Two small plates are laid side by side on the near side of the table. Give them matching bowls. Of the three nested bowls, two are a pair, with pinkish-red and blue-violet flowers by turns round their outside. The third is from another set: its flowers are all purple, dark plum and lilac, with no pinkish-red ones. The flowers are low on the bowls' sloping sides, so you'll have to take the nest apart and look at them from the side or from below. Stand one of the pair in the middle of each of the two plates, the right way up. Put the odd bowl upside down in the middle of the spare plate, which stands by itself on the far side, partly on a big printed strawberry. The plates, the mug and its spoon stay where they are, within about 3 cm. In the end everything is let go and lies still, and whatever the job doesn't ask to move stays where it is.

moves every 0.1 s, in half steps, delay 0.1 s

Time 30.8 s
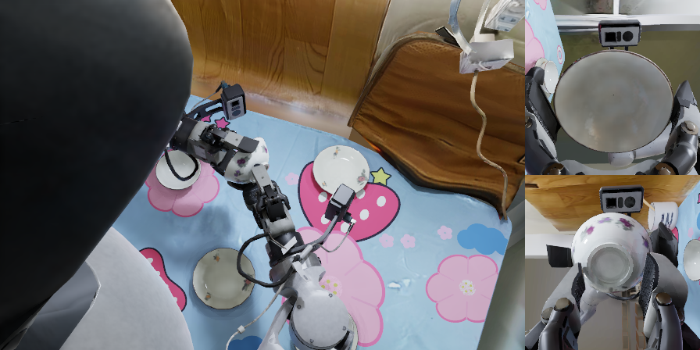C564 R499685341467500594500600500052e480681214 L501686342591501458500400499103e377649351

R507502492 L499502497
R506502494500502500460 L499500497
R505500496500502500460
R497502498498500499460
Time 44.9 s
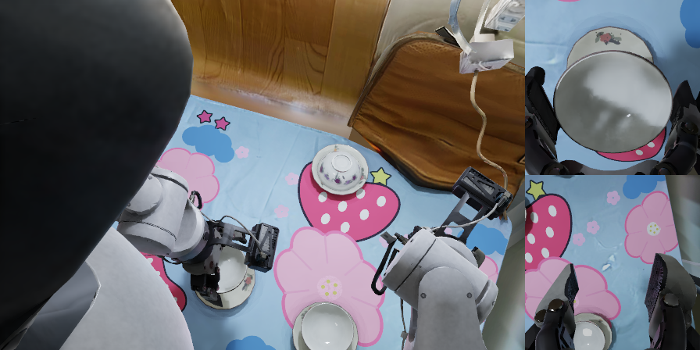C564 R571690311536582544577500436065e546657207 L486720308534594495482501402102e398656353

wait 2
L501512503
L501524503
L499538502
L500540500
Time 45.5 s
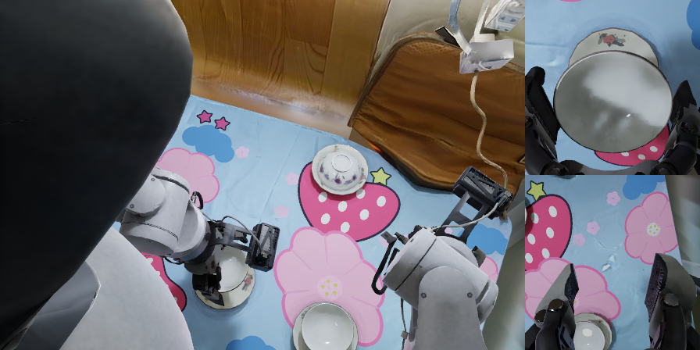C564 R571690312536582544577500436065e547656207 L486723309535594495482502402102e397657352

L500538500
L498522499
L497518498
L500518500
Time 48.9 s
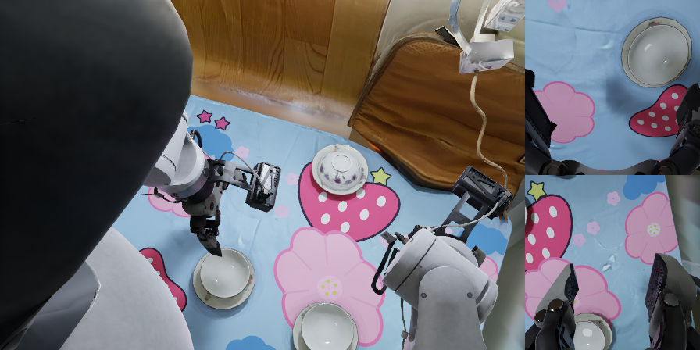C564 R571690312536582544577500436065e547656207 L486706327535594495482501402115e392646360

L503498502
hold
hold
hold
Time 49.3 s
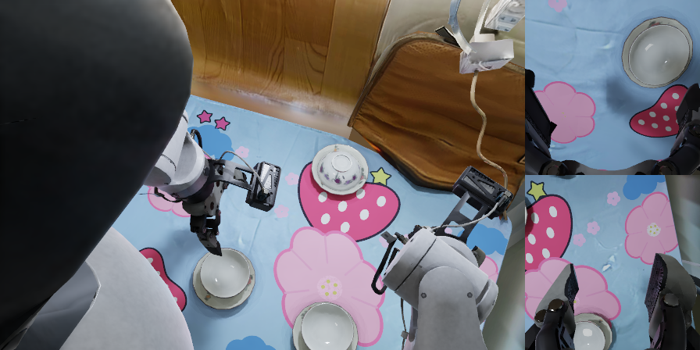C564 R571690312536582544577500436065e547656207 L486706327534594495482501402115e393645361

hold
hold
hold
hold
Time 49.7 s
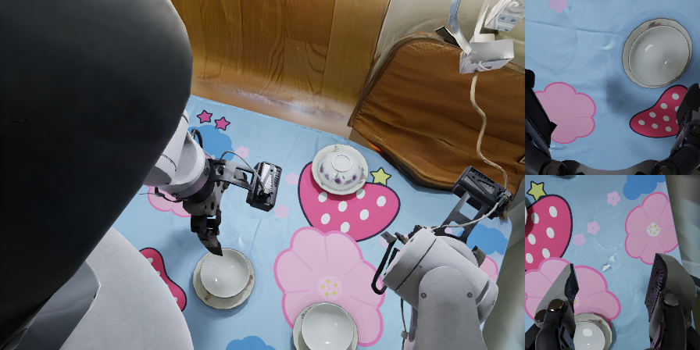C564 R571690312536582544577500436065e547656207 L487706327535594495482501402115e393645361

hold
hold
hold
hold
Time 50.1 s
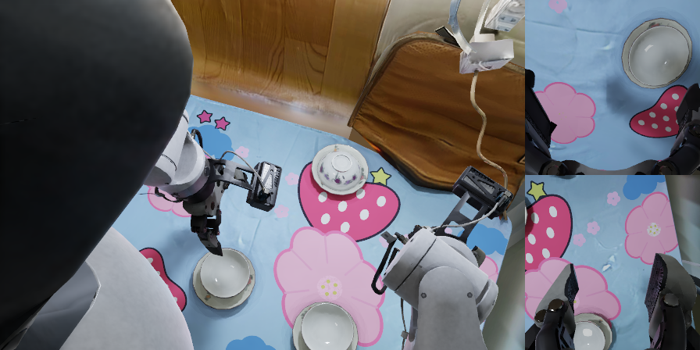C564 R571690312536582544577500436065e547656207 L487706327535594495482501402115e393645361

hold
hold
hold
hold
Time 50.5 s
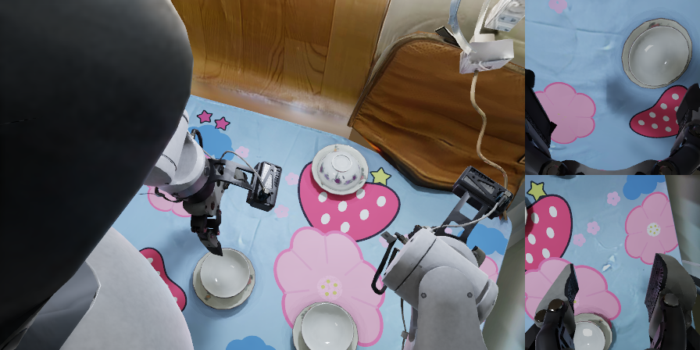C564 R571690312536582544577500436065e547656207 L487706327535594495482501402115e393645361

done
